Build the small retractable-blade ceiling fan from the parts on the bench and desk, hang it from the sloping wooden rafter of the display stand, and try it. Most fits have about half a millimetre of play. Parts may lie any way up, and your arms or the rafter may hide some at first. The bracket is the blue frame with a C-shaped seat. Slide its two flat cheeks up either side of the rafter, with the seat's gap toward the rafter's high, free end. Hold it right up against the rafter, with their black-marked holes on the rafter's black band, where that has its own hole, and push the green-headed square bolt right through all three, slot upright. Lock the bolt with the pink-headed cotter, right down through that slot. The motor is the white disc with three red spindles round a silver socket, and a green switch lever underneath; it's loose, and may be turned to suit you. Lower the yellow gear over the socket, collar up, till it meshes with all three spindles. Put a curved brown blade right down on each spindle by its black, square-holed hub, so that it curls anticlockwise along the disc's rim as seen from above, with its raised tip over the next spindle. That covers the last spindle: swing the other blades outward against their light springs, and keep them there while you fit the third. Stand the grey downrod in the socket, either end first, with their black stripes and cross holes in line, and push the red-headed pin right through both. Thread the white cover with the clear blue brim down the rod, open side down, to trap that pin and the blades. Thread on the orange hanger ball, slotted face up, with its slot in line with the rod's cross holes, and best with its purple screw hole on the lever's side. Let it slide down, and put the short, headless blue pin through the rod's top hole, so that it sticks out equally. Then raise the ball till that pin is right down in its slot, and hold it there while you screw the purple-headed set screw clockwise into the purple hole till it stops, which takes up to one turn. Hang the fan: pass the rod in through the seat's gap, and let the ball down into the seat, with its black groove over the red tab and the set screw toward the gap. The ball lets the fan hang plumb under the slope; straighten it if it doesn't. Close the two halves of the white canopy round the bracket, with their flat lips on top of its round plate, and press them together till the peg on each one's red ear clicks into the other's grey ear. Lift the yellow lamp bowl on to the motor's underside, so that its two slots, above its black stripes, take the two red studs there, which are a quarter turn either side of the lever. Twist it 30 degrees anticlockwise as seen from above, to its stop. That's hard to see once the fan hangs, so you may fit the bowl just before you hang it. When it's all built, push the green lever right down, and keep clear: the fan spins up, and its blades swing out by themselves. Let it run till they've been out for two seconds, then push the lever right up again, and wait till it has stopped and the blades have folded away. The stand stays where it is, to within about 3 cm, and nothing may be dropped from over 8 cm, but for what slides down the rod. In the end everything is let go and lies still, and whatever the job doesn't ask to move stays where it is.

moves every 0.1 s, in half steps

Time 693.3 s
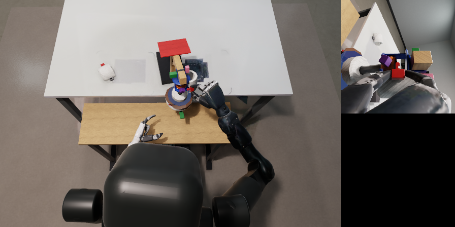C568 R520703361418521554495405531019e591736283 L484764344592503540461494592086e434764245

R500504498502508498490
R498504494502510498490
R498506494502510498490
R498506496
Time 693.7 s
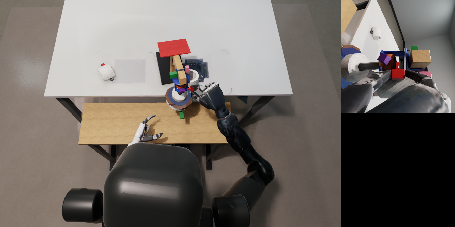C568 R520703361422522559495404529019e591737282 L484764344592503540461494592086e434764245

R498506498
R498506500
R500506500
R500504500
